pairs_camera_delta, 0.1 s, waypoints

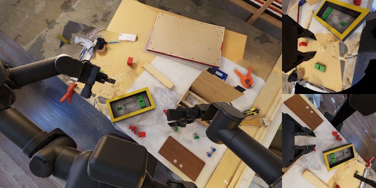R 156 132 815, -37 29 88, -9 -96 28, 35. L -189 -87 928, 27 5 96, -88 -40 27, 51. Camera 957, 1 -29 -96

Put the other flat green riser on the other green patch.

R: position x=+0 y=-1 z=+0 rotation rx=+0.0 ry=+0.1 rz=+0.0 grip=+1 | L: position x=-30 y=-21 z=+8 rotation rx=-1.5 ry=-2.2 rz=+4.4 grip=+1
